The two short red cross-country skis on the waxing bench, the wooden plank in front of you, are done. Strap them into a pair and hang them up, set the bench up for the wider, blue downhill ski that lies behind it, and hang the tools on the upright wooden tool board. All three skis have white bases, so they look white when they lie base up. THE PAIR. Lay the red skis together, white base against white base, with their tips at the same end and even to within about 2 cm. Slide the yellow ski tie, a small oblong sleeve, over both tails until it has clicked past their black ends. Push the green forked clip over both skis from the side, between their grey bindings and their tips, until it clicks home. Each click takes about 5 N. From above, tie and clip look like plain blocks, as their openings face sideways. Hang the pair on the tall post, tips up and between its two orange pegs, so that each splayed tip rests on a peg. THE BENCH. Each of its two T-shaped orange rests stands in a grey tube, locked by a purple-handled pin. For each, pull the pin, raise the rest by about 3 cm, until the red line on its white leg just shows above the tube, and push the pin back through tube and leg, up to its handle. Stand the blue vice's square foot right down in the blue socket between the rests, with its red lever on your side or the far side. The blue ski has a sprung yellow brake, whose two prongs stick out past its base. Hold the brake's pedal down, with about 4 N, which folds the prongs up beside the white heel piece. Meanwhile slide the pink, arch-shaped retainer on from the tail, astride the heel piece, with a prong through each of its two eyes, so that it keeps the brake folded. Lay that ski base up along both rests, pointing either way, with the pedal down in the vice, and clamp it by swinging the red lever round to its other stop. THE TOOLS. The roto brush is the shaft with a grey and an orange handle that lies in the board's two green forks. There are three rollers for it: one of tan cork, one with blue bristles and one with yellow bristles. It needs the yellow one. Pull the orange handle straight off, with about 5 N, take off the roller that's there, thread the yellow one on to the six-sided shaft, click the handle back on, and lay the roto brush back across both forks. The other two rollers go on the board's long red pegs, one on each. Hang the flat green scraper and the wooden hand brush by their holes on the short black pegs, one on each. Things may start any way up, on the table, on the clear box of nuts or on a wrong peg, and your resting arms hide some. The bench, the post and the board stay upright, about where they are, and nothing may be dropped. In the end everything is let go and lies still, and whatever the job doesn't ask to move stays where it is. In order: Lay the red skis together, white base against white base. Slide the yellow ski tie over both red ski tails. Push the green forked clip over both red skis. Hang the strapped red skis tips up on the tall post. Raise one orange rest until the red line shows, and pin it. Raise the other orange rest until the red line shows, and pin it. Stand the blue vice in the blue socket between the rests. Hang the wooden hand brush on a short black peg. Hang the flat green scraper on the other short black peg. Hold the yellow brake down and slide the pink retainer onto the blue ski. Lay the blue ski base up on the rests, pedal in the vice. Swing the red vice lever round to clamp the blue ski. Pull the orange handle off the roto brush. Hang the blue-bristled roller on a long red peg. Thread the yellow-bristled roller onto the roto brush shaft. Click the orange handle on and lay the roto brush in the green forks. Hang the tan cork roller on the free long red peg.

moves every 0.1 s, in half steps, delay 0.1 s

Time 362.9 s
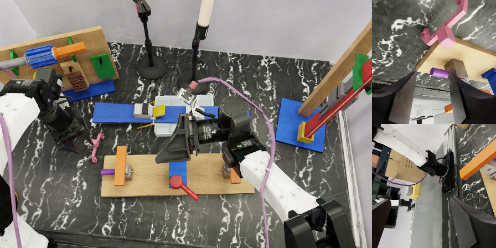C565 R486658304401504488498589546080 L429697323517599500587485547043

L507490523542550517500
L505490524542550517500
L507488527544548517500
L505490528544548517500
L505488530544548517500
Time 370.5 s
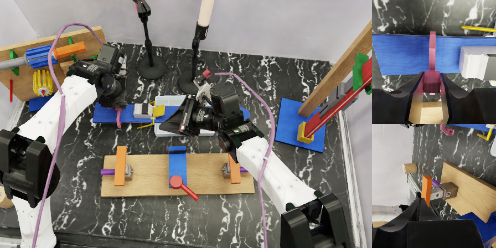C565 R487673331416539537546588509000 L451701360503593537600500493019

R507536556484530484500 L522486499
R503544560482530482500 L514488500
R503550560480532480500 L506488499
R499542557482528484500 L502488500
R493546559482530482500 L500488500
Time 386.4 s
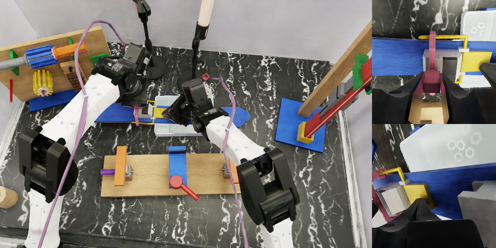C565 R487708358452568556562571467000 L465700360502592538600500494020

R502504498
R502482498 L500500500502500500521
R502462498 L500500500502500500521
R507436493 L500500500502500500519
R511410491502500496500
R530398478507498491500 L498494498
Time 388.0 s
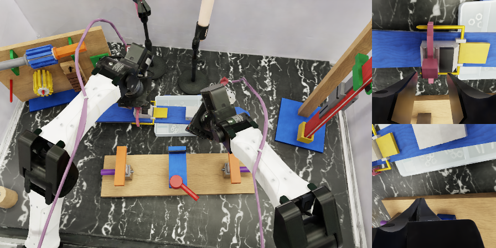C565 R507693337467580551580552470000 L466697358502593537600501492040

R551404490531494490500 L499442488505524495500
R555410486531494490500 L501454490505530493500
R565418472529494487500 L501464494505536493500
R552420482527496491500 L501466494505530493500
R550414484529494491500 L502466498507532493500
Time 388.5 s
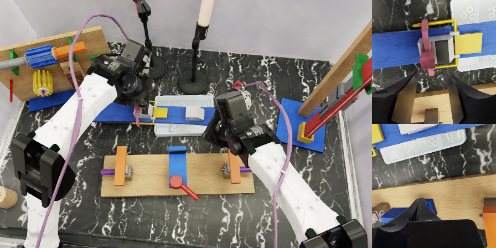C565 R518686328474580554586545475000 L467693357508592537598500479040

R554418482529494489500 L502468498507534491500
R565422470526494485500 L502470500507538491500
R552426482525496489500 L500472500507532491500
R552422482527494489500 L498470502509532491540
R554426478527494487500 L498470502509534491540
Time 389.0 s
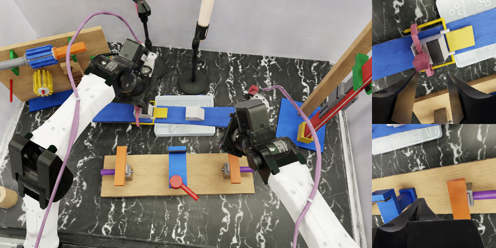C565 R528678320480579558591537481000 L469692357517592536592498462045

R565428468526494483500 L500468502509538489537
R554430478527496487500 L498466504509532491510
R554428480527494487500 L498468504509532491506
R556432477524494485500 L500468504511534489500
R565434468524494483500 L502468504511538489500
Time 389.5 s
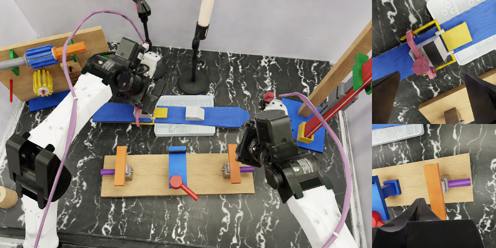C565 R538671312486578562595528486000 L470692357525591534585496447087

R552438476525494487500 L500468504511532489500
R553436474524494485500 L500470502511534489500
R555436473524492483500 L502472500511534489500
R565434468524492481500 L502474500511538489500
R552438476524494485500 L502472500509532489500
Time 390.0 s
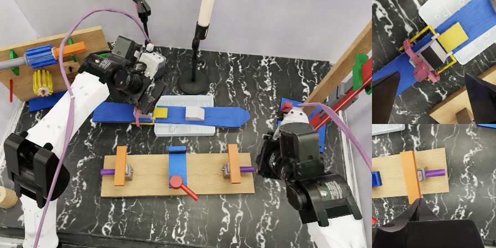C565 R549665303493576564598518490000 L471691358534589531574495433087

R549436474524492485500 L502472500509534489500
R549436472524490483500 L502474500509536489500
R561432467524490481500 L504478502509540489500
R548434476527492487500 L502478502507532489500
R540428477527488487500 L504484500507540489500
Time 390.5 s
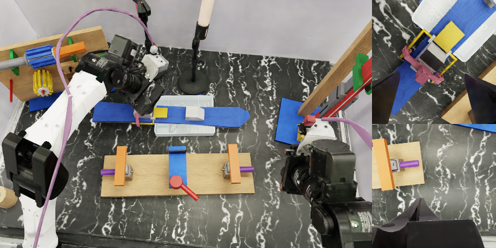C565 R562661294501575567599506491000 L472691359542587527561495421087

R538426479528486485500 L508490499507548487500
R525432493527486489500 L510500497507558487500
R513436505527490493500 L512510497505562487500
R496442517526488497500 L513524492503564490500
R491446523524490501500 L515528488501566490500
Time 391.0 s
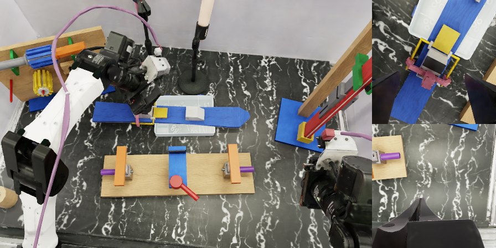C565 R569657287505573568600499493000 L473690360551583520538499407087

R491446525524492501500 L518528482501566490500
R493444527526494501500 L520524482501566490500
R495452525524496501500 L522526479501554490500
R499464522520498500500 L522526479499542490500
R500476518514500500500 L521526475495532491500
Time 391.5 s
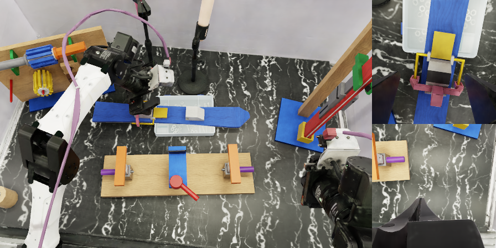C565 R568653289502570572600500497000 L477696361557582505506502400087

R502484514510500499500 L518522480493524491500
R501490508 L520522482493518491500
R502498504 L522518481493512493500
R502500500 L524514481493510491500
L526516483493508491500
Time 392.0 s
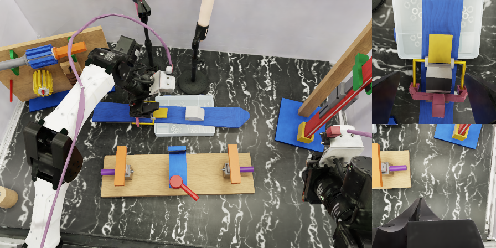C565 R568651291502565576600500498000 L478699360557582500497503400087

R500502496 L522520483493508491500
R500502498 L518520484491506493500
R502502498 L514520482491506493500
R502502498 L510518483489506493500
R502502498 L510516483489506493500
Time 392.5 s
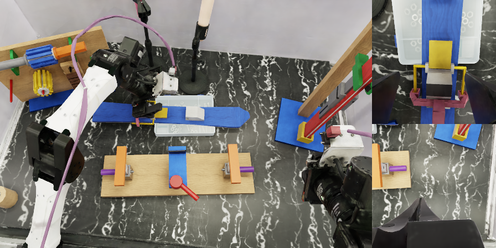C565 R568651291502565576600500498000 L480700360558582501495504400087

L508516481489504493500
L508514483489504493500
L506512483491504493500
L505508487493504495500
L501508490
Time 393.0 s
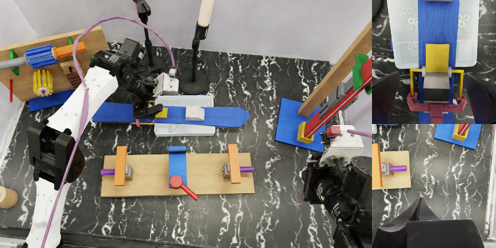C565 R568651291502565576600500498000 L481701359560580498494501400087

L500502498
hold
hold
L496500500
L496500500
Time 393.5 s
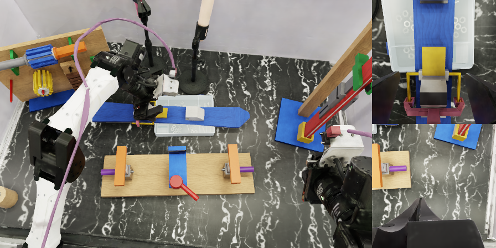C565 R568651291502565576600500498000 L482702358561579496493500400087

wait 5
L506506501
L510514501
L520528500
L528540501
L530538498
L532534500
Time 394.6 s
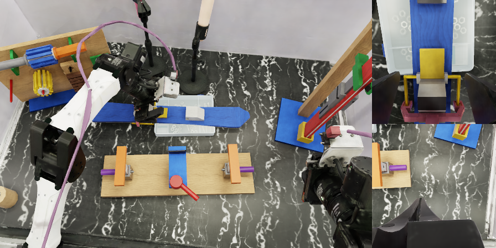C565 R568651291502566575600500498000 L483705357561579494492499400087

L529528503
L525524507504496500500
L521524508504496500500
L519526506
L519524504
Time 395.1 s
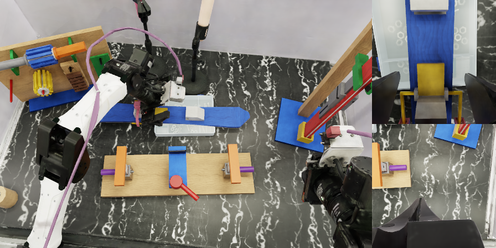C565 R568651291502566575600500498000 L487709357561579494492499400087

L519524504
L519522504
L514518502
L510514503
L506510503
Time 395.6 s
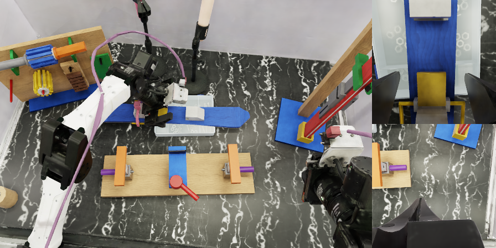C565 R568651291502566575600500498000 L489712357562579495492499400087

L506508503
L506508503
L504508504
L504508502
L502506502
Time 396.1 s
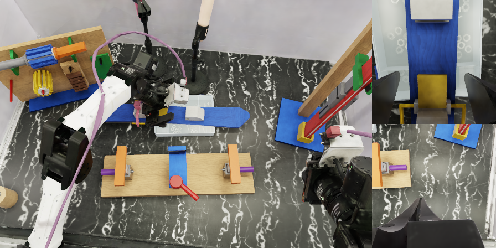C565 R568651291502566575600500498000 L489712357561579495493500400087

L500504502
hold
hold
L498500502502500502460
L500500502502500502460
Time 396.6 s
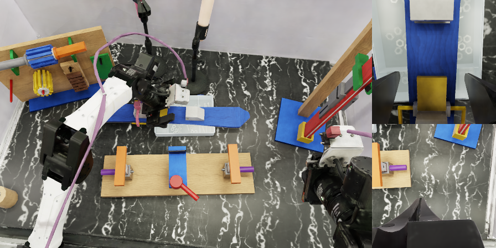C565 R568651291502566575600500498000 L490713357561579496494500400082

L498500502502500502460
L498500500502500500460
L500500500502500500460
L500500500502500500460
L498492496
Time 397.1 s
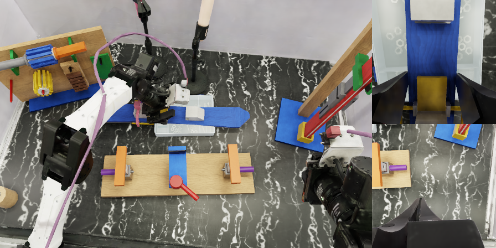C565 R568651291502566575600500498000 L490713357561579496494500400062

L497484492
L498464480
L497444470
L494432464
L493420459
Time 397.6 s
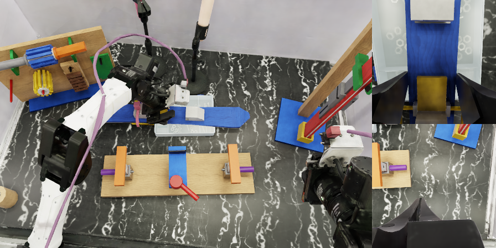C565 R568651291502566575600500498000 L489713356561579497494501400062

L496422466
L497422474
L500424482
L500424486504502496490
L500424486503502494490
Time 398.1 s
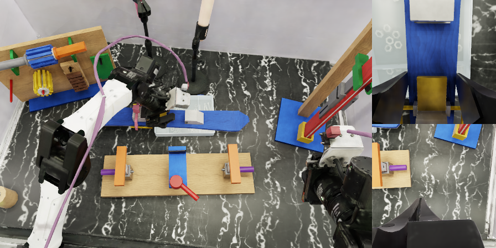C565 R568651291502566575600500498000 L489712353559581495494498400062

L500424486503502494490
L503426490505500493490
L508432499509500491490
L513440511513500490490
L514460514511500491490
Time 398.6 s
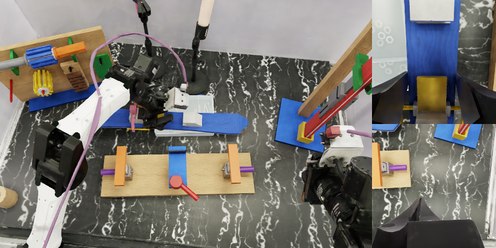C565 R568651291502566575600500498000 L487707350557582493494496400062

L510482515505500493490
L510500513
L507508509
L505514505
L502518502
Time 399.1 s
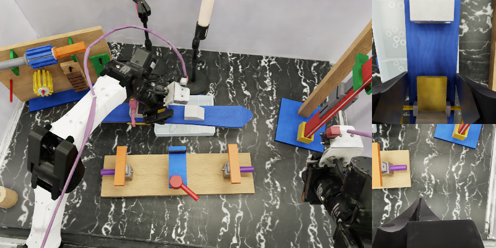C565 R568651291502566575600500498000 L488700351560580498494501400062

L502518502
L502518502
L502518502
L502516502
L500512504
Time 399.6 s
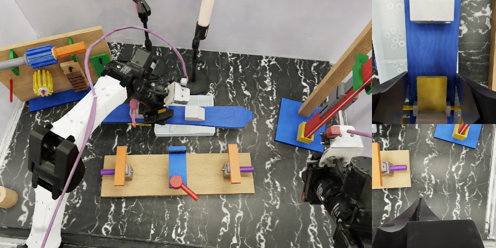C565 R568651291502566575600500498000 L489702351560580496494500400062

L498504502
L500498502
L500496502
L500496500
L500496500
L506490497506500497490
L512484497512502497490
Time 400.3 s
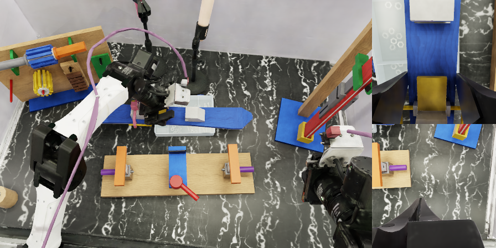C565 R568651291502566575600500498000 L489703351560580496494500400062

L517470494521502493490
L520456486529502493490
L516424482539500489490
L513394492551498486490
L498374504556492481490
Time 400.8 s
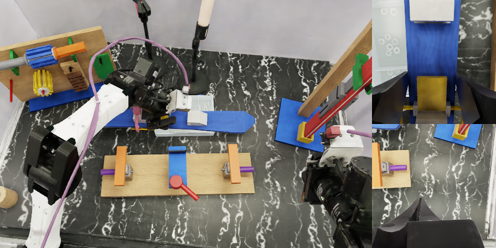C565 R568651291502566575600500498000 L491704348563578500492506401062

L484372514558488481490
L465382512556484481490
L455390511554482484490
L463420514543486489490
L458418517545484489490
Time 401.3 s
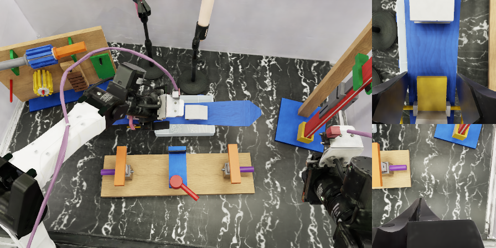C565 R568651291502566575600500498000 L489685345571568520497531405062

L452416518547482488490
L453434512541484491490
L448418504545484489490
L450402506553484486490
L457420507547486488490
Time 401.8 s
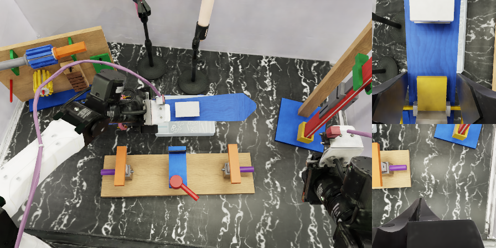C565 R568651291502566575600500498000 L483676342574559532503545411062

L454414501549486488490
L454410499555486488490
R490492503497496506540 L450414488559486487490
R483486508491494511540 L447408480563488487490
R466474516484488520540 L455402481567490486490
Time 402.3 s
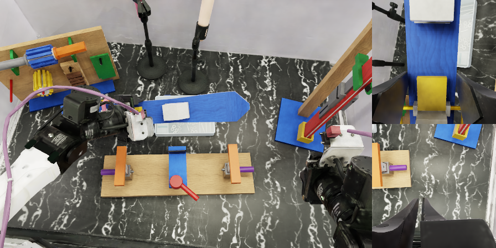C565 R568650291501566575600500498023 L476666335577547544510559420062

R452472520479484529540 L462400482569490484490
R438478519472480537540 L470408481569492484490
R427484515469478544531 L475416479567494484490
R419490510467476548510 L481420476566496482490
R414492506468474550505 L487420473566496480490
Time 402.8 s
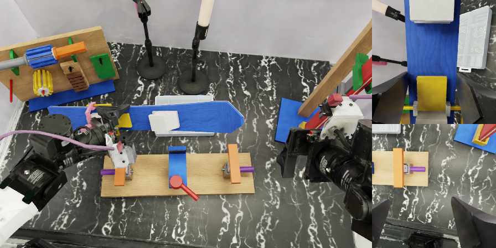C565 R561643299484572567599516506085 L471656327581527552515577438062

R408494505468472552500 L494418466566500478490
R404492503468470552500 L502416462566504478490
R402492503468470554500 L503416459566506476490
R402492501468470554500 L503418459565506474490
R401490499470470554500 L505424457565506474490
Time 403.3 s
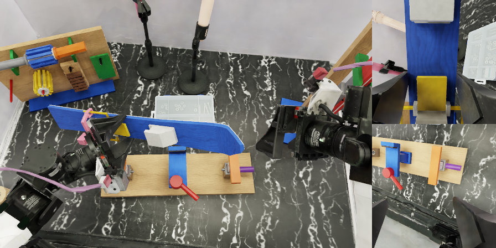C565 R549642305456574551589543515088 L471650318586507551519588456062

R401486499470470554500 L507426455563508472490
R403482499470468556500 L509426457563508472490
R405480499470470556500 L509426459565508472490
R409480499468470556500 L515432470565506474490
R409478497468470556500 L522440483566504476490
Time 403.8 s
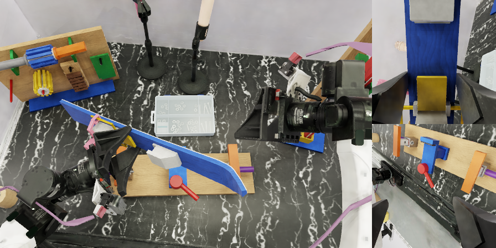C565 R535641310430564533571568519088 L476646309592488538523594474062

R413474496470470554500 L532458516561496485490
R419474493470472552500 L537470540557490491490
R434474488473476543500 L525466543551484492490
R434472488473476545500 L522452550549480492490
R436470487473476545500 L516430547549478488490
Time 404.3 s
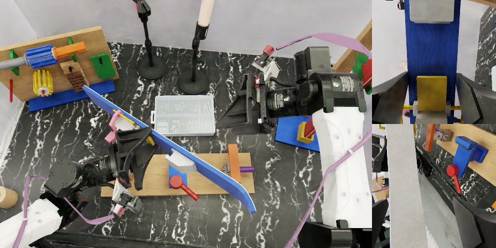C565 R524641315413548514550585518088 L486653313595486527518598488062

R444472486476478539500 L509420539547480484490
R444476484478482535500 L497428529538480483490
R449480480481484528500 L486440518530480484490
R451478478485488526500 L481442512526482485490
R454484481484488522500 L481442512524482483490
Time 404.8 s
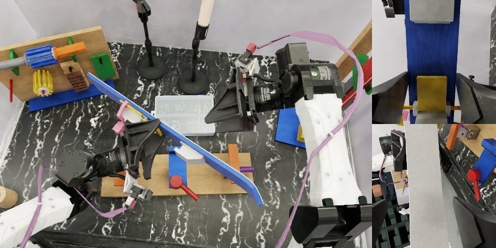C565 R516639316406535503535593514088 L490651317595484526517599499062

R464490486486492518500 L483444512522482483490
R470486485490494515500 L483444512522482483490
R470490485491494513500 L483448512520482486490
R470490481491494511500 L483456512514484486490
R467484478495494511500 L485466510511488489490
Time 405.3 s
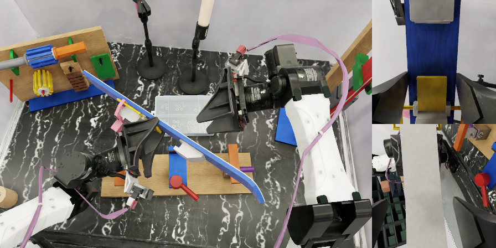C565 R511640316405531500530595510088 L490647318594479528520598506062

R469480475497494510500 L489476507507492491490
R477476475497496510500 L494488503504496496490
R483470474499496510500 L498496502
R487470473499494510500
R489472471499494508500 L502506500
